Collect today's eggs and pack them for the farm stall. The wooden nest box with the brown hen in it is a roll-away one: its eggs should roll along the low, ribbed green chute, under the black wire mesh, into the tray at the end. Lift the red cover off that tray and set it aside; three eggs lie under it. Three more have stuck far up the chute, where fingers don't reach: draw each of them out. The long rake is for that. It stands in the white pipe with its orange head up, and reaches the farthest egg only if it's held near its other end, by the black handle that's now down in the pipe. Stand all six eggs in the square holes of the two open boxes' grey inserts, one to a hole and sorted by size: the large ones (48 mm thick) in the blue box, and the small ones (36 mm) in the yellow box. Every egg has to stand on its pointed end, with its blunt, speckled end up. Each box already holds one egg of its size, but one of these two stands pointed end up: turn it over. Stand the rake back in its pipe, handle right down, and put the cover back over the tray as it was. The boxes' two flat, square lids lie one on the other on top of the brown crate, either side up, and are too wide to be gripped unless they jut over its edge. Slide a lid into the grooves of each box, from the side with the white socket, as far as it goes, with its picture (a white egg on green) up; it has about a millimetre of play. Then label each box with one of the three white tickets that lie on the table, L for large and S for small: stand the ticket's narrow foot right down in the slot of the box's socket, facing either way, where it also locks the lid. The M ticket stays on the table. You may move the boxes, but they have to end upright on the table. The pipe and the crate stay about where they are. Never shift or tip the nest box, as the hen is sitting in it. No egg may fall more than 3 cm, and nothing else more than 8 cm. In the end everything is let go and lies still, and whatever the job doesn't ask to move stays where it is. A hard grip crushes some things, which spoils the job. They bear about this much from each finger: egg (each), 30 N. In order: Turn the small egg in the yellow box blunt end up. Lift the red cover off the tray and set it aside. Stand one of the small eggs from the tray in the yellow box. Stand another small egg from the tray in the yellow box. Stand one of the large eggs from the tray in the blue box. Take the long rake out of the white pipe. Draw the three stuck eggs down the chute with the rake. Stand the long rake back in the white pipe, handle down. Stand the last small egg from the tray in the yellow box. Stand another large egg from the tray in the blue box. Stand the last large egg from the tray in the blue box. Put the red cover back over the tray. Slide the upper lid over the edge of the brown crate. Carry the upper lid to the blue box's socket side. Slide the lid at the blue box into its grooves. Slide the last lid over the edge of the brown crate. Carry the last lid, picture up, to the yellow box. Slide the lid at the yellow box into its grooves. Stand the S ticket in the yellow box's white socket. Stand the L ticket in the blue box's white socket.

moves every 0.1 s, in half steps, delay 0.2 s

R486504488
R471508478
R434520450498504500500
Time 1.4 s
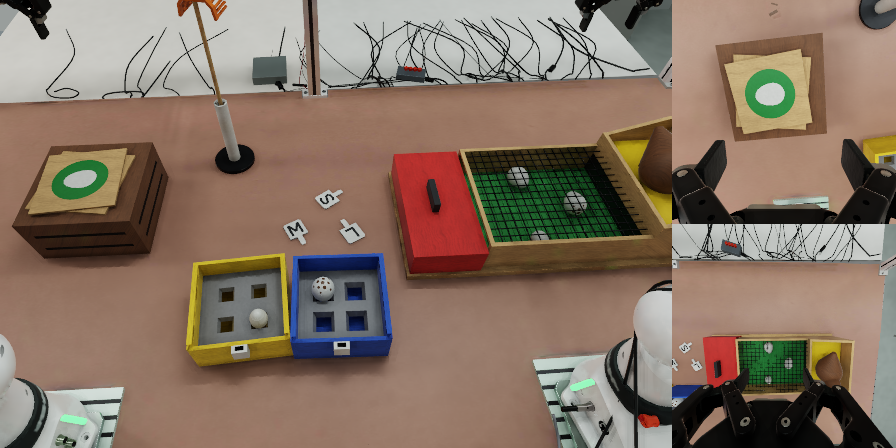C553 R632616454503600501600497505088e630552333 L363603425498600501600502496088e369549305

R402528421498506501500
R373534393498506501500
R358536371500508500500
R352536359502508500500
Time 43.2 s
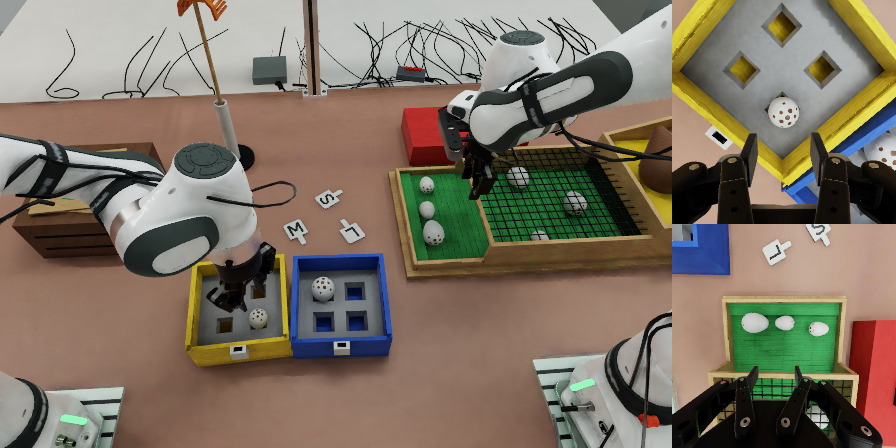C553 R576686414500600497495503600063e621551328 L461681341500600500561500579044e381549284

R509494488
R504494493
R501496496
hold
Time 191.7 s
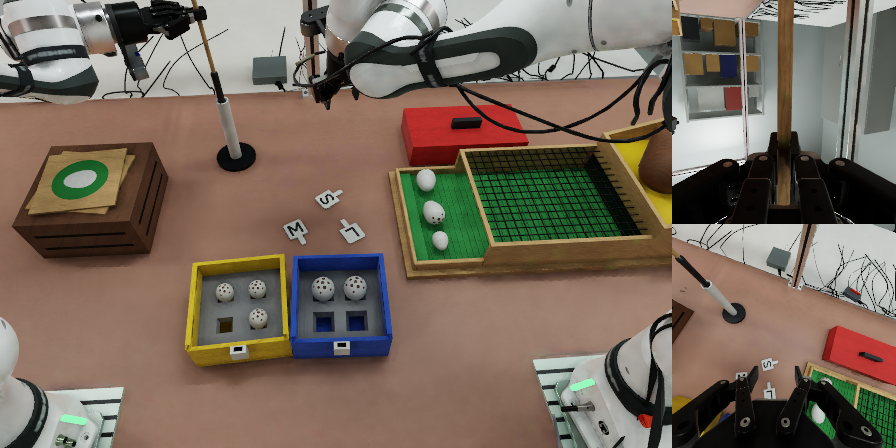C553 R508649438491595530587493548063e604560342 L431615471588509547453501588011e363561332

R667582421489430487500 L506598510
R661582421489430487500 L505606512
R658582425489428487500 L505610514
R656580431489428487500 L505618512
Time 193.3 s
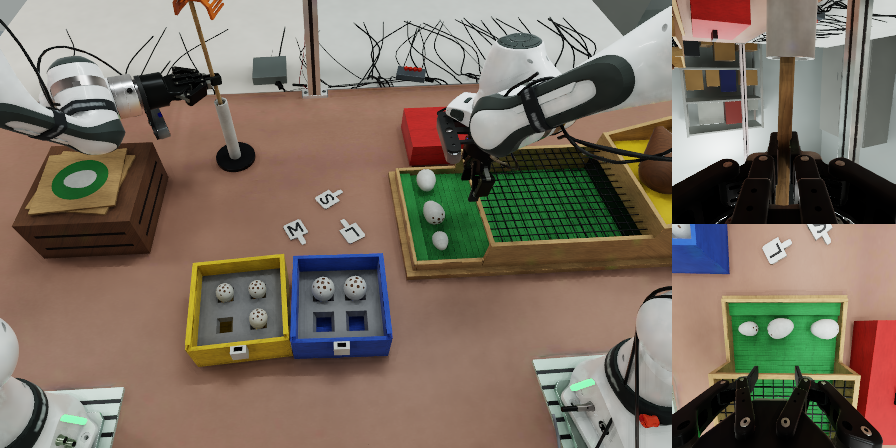C553 R576687413501600498495502600063e621551329 L431651469587510547452500588011e359572345

R509494496 L509514515
R505496495 L507514514
R501498496 L506512510
L505506505
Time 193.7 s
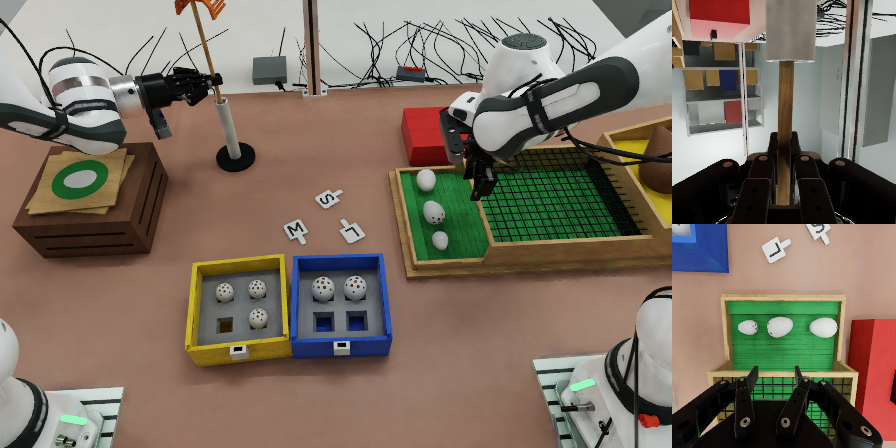C553 R578686413500600500495500600063e622551327 L432653471588509547453500588011e359573347

R496500499 L506498501
R496502501
R496502501 L501498496
R496502501 L501498496
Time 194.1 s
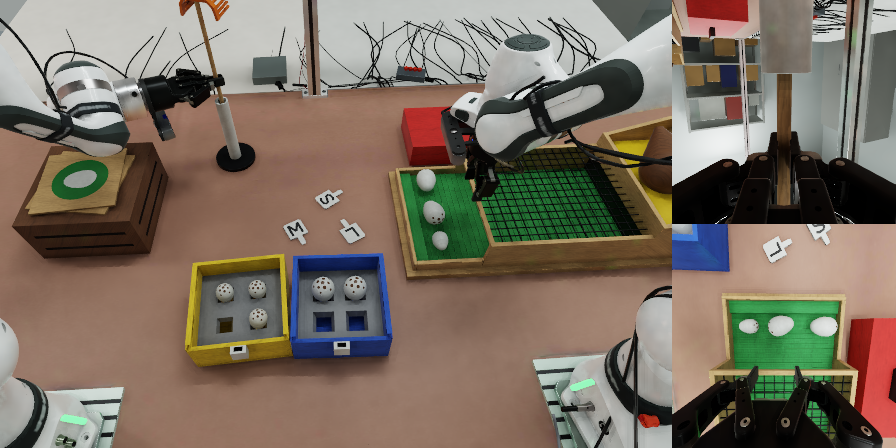C553 R578686412501600501494500600063e622550326 L432653472588507547453500588011e358575348

R496502501 L501498496
R498502501 L501498496
L501498496
L501498496
L499498496
L499498496
L499498496
L499498496
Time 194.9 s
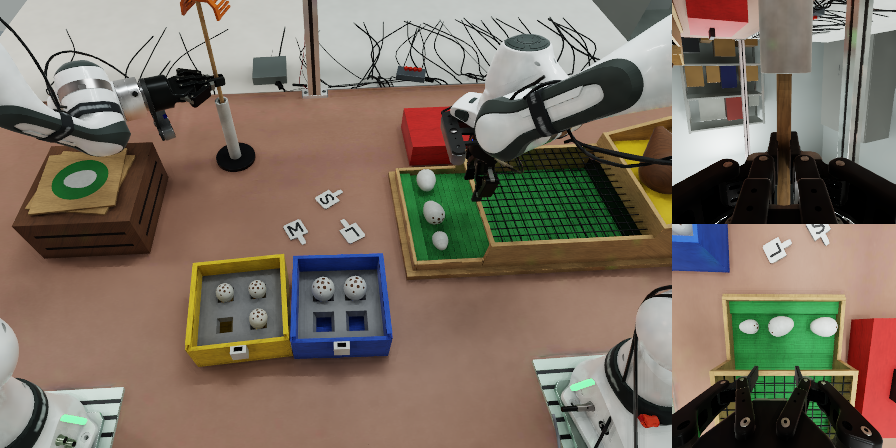C553 R577686412500600500495500600063e622550326 L433653472588508547453499588011e358575348

L497498497
L497498497
L497498497
R494502499500510502488 L497498497498500500540
R489502493500520502488 L497498497498500500540
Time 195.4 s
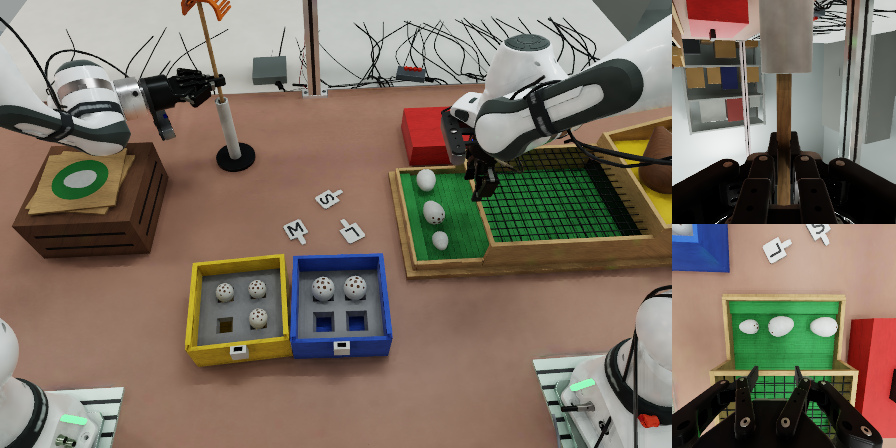C553 R577686412500600500495500600063e622550326 L433653472588508547453499588011e358575348

R480502482499548506489 L497498497498500500540
R471502470498570508500 L497496497498500500530
R463502458499592510500 L497498497500498500518
R462500449499604510500 L497498497500498500506
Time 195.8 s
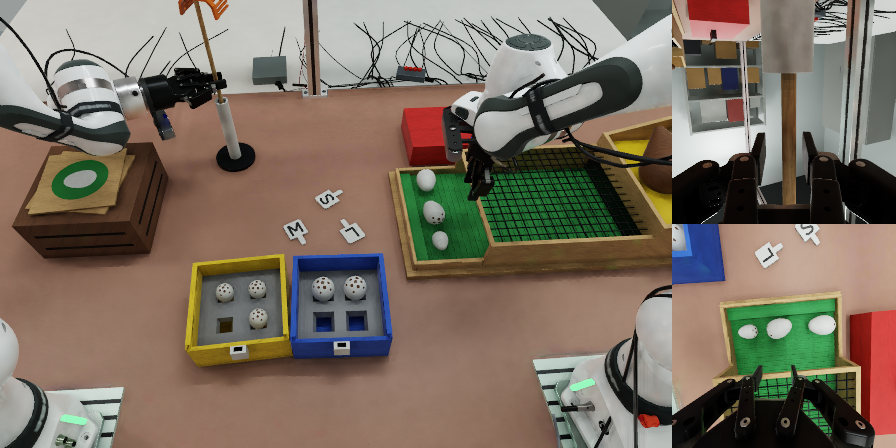C553 R574686411496600499520502598051e622550325 L433653472588509546453499589047e358575348

R462496441499612510500 L484498490
R463492437500614508500 L471496484
R467486436502616509500 L447492466501502502500
R467484436502616509500 L429488447503504505500
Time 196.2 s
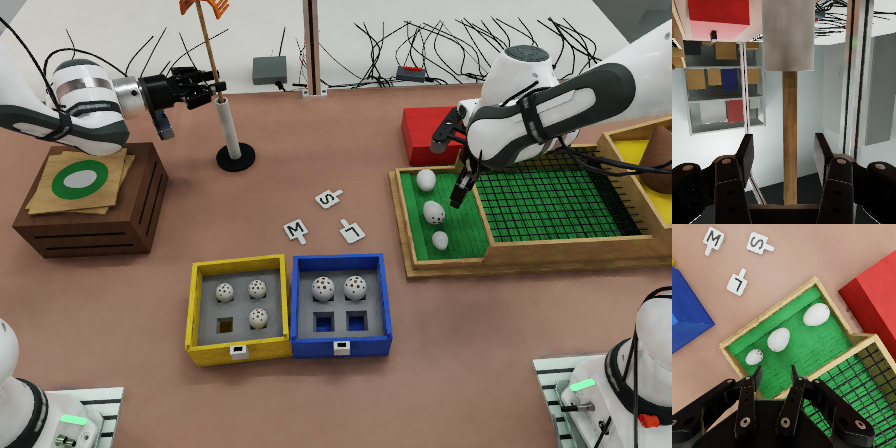C553 R568688405491600500564506576051e621550323 L431653471588509547453499588050e358574347

R475494438502606509500 L442484419506516518500
R482506442502596509500 L462480397509524531500
R496526451502572507500 L512476379512536549500
R506540460503552505500 L555472367515544562500
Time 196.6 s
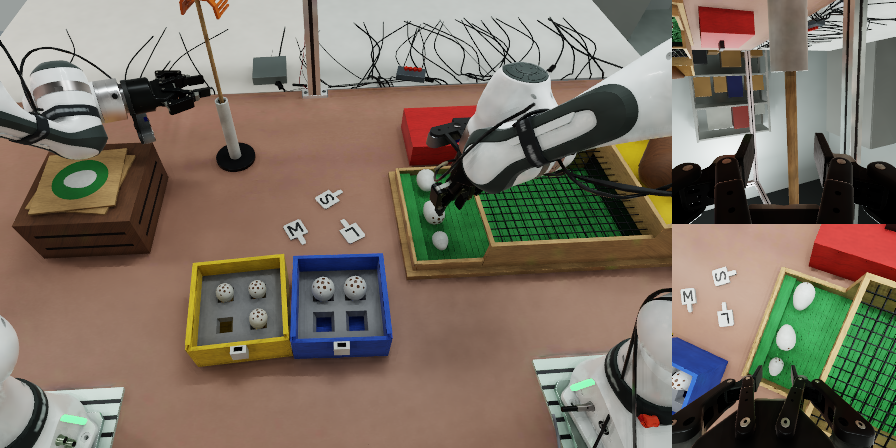C553 R561689397487599506596511525051e620549318 L422653460590518540461492592050e358567339

R511542472502532500500 L581470362519548571500
R509540480500518500500 L595474363520550575500
R505530489500508500500 L597476364521550578500
R501520494 L593478365524552576500
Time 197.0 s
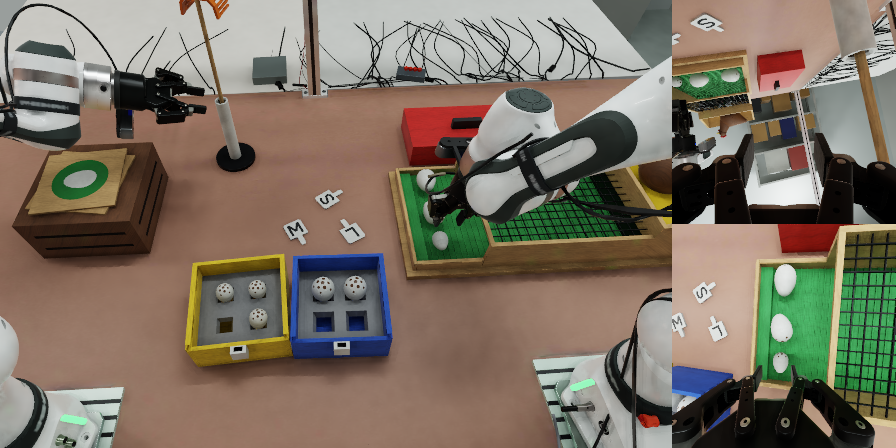C553 R562693393487599509599512509051e619549318 L431650443587544521489477597050e365559328

R500512498 L588480368524552576500
R500506498 L585482369522552576500
L584482373522552574500
L586480375522554574500
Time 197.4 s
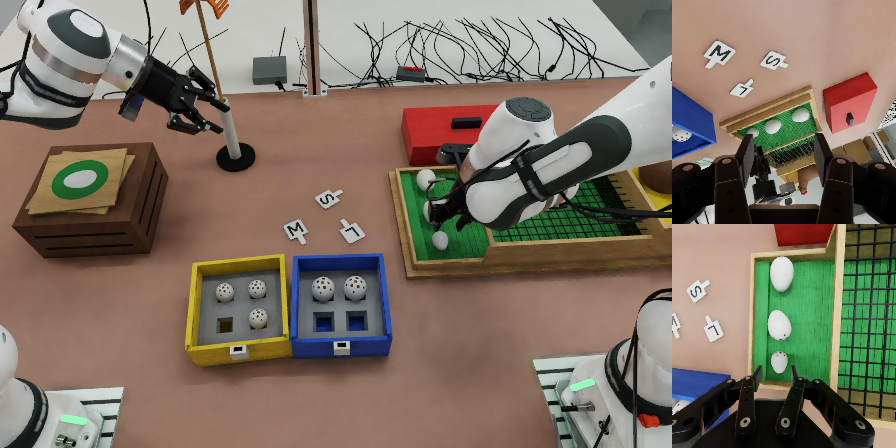C553 R562695392486599509599513509051e619550320 L445648422564577505528471591050e375552312

L585480377523554572500
R501502496 L586478375519554571500
R501502496 L581476385516552566500
L578472398513548563500
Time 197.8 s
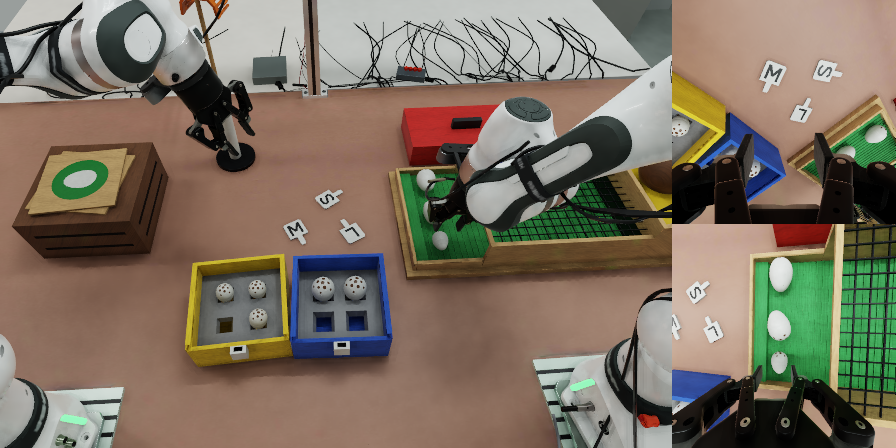C553 R562696392487599509599513508051e619550320 L460646399523597503566482573050e382550300

L562474427508538548500
L552478451504528534500
L536490482498518516500
L526498503492510506500
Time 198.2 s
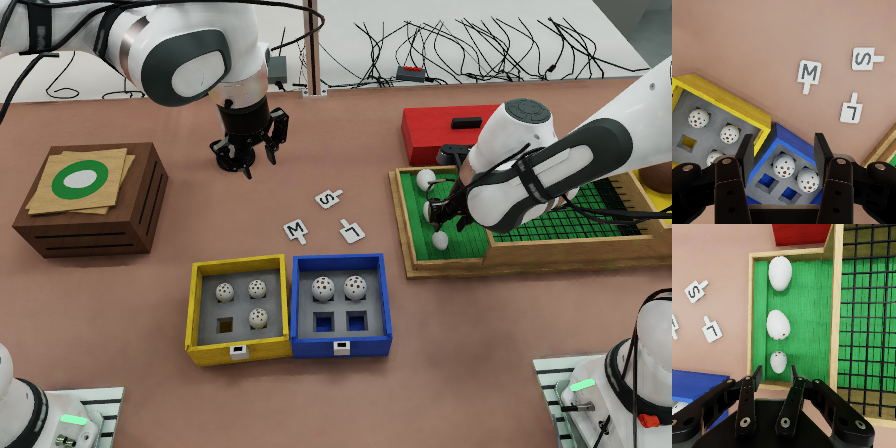C553 R562696392487599509599512508051e619550320 L467643385497599510581496559050e384549297

L520504511490506499500
L520504511490504499500
L520502511490504499500
L520498509492504498500
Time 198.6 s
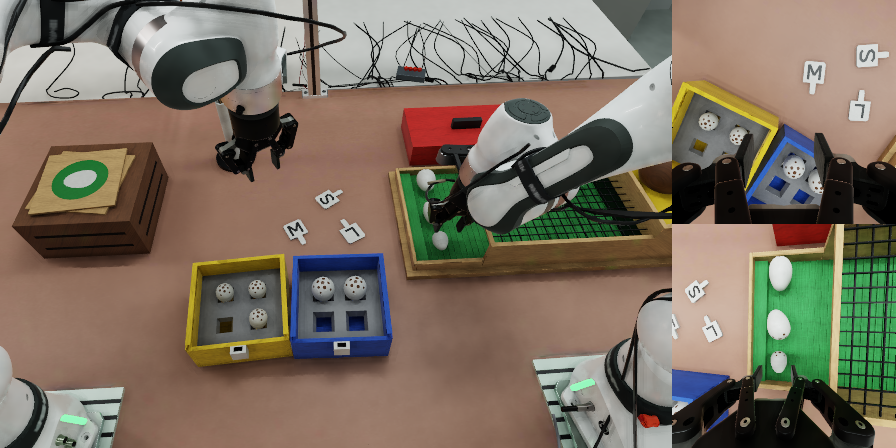C553 R562696392487599509599512508051e619550320 L467643385494599510582499557050e385550298

L521498507492504498500
L517500504494504499500
L512500503
L506500500
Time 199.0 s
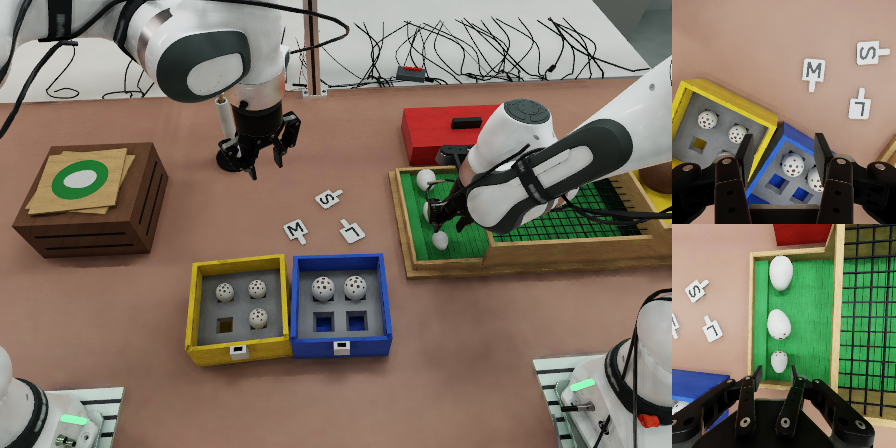C553 R562696392487599509599512508051e619550320 L469642386495600508583500556050e385550301

hold
L497496497
L494496499
L494496499
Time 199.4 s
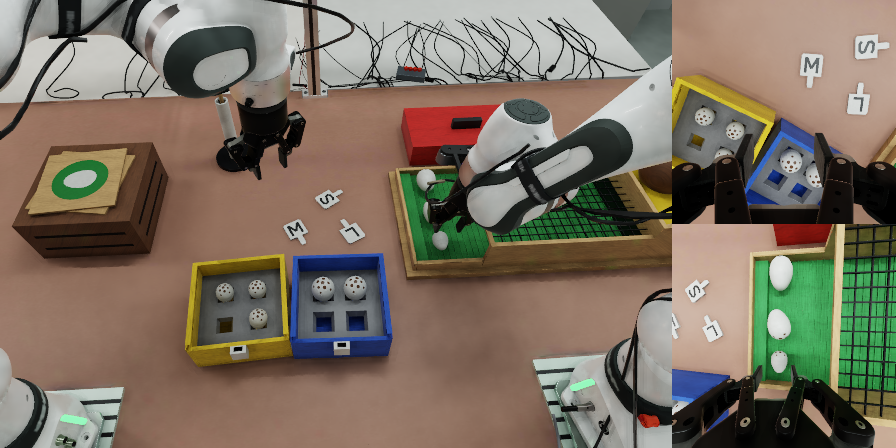C553 R562696392487599509599512508051e619550320 L471643386495600506583501555050e386551303

L494496499
L494496499
L494496499
L494496499
